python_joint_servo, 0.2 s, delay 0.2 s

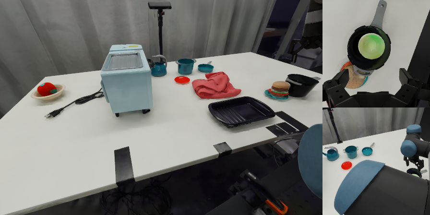R joints -233 -66 89 -108 -105 26, 426 -444 171, -25 -9 -96, -95 -19 27, 85. Camera 149 391 379, 74 -31 -60, -40 -91 -3
arm.servo_j([-4.063, -1.156, 1.554, -1.882, -1.830, 0.461])
arm.gripper.move(0.085)

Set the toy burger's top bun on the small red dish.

arm.servo_j([-4.044, -1.140, 1.605, -1.910, -1.727, 0.942])
